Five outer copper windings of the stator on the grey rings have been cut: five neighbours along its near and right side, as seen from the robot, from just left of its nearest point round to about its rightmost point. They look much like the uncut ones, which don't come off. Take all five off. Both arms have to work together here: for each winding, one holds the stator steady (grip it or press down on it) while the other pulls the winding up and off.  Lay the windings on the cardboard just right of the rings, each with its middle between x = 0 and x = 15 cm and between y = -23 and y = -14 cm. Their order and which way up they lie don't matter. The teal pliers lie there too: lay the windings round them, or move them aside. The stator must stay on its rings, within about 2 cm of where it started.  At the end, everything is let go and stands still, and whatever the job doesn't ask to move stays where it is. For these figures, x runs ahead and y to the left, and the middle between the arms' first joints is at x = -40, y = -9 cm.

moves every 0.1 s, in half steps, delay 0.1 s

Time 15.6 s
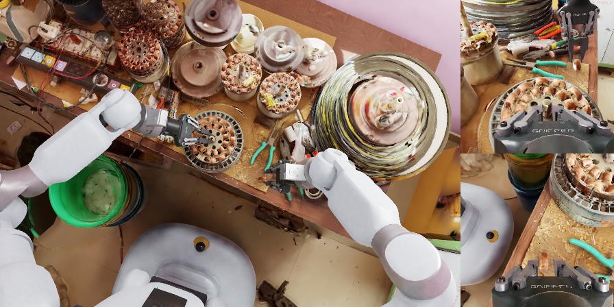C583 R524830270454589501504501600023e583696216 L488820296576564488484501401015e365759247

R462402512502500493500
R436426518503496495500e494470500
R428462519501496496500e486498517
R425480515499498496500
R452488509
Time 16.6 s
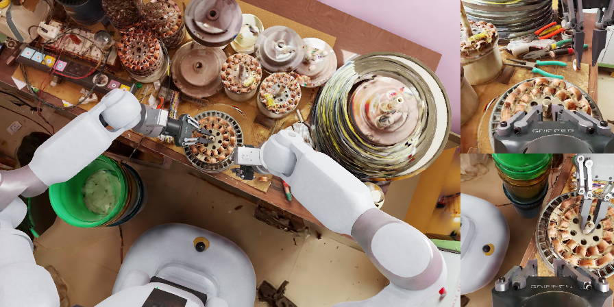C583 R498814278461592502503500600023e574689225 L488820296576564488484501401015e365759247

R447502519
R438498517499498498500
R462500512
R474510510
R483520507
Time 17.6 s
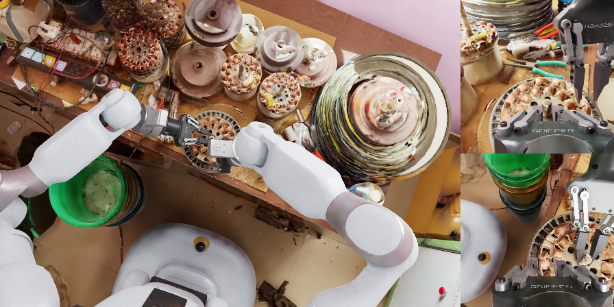C583 R486819282462593501504500600023e567696233 L488820296576564488484501401015e365759247

R500514500e504518499
R500514500e504518499
R500512500
R503506501
hold
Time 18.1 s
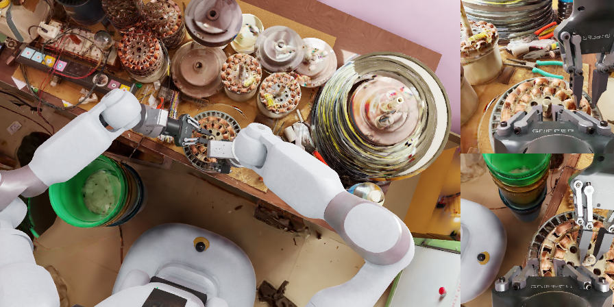C583 R486822282463593501504500600023e567699233 L488820296576564488484501401015e365759247

hold
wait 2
R500502500501500497478
R500502500501500497478
R499500496500500500486
R499500496500500500488
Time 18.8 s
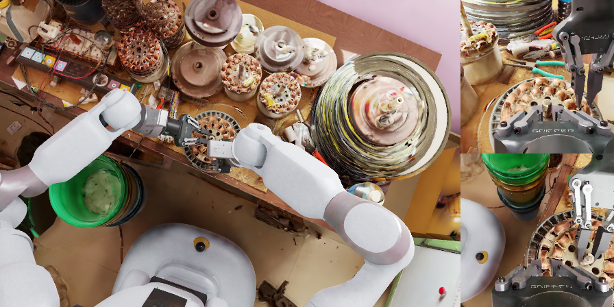C583 R486822283463593502504500600013e567699233 L488820296576564488484501401015e365759247

R499500496500500500488
R499500498500500500488
R499490498
R499480498
R500474500
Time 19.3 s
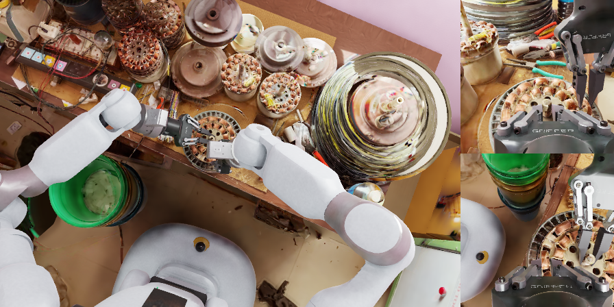C583 R486821281463593501503500600013e567697233 L488820296576564488484501401015e365759247

R502470508
R502466508
R500464506
R500476506
R502488506
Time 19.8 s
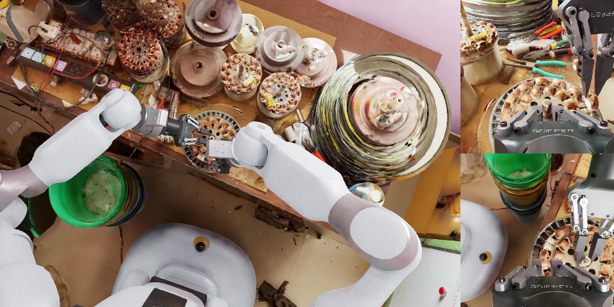C583 R485814282463593501503500600013e568694231 L488820296576564488484501401015e365759247

R503496503
R502496506
R502498506
R502498506
R502498506
R501498504
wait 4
R527498493500494500490
R556498484500488500490
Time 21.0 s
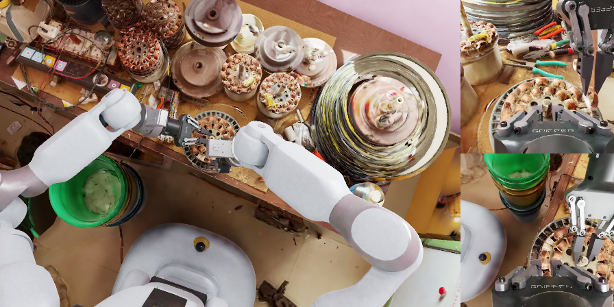C583 R487813282463593501502499600013e569693230 L488820296576564488484501401015e365759247

R575502478499486498490
R574504474497486499490
R549504482497490499490e526504477
R548514487499490498490e524514478
R551524482501488502490
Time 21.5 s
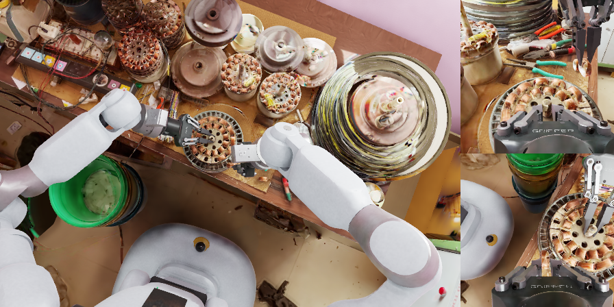C583 R502814278464593497490499599013e575691225 L488820296576564488484501401015e365759247

R541522485498492501490
R533538485497492499490
R524548490500488500490
R523548486497492499490
R512540492497494499490
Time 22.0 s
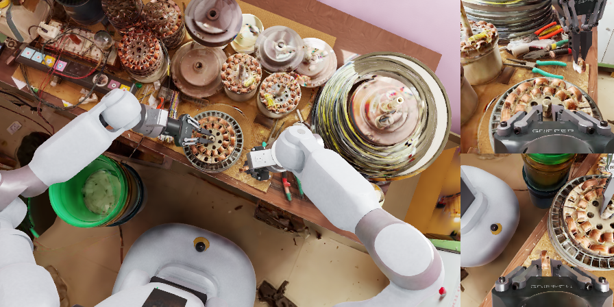C583 R511823275464593494482500598013e577696223 L488820296576564488484501401015e365759247

R503536497500492500490
R503536495500494500490e497532505
R503530495500496500490e499530503
R499524496
R499518498
